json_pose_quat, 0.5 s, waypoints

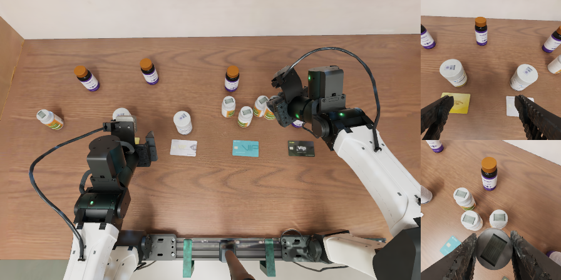R 392 -132 174, 58 37 -73, 54 -84 0, 38. L 288 248 174, 81 0 -58, 0 -100 0, 70. Camera 63 39 788, 33 2 -94, 0 -100 -2
{"right": {"position": [0.392, -0.132, 0.174], "rotation": [0.105, -0.891, -0.261, -0.355], "gripper": 0.038}, "left": {"position": [0.288, 0.248, 0.174], "rotation": [0.001, 0.889, 0.000, 0.458], "gripper": 0.070}}

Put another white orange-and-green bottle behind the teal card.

{"right": {"position": [0.364, -0.123, 0.092], "rotation": [0.124, -0.879, -0.297, -0.352], "gripper": 0.000}, "left": {"rotation": [0.001, 0.889, 0.000, 0.457]}}
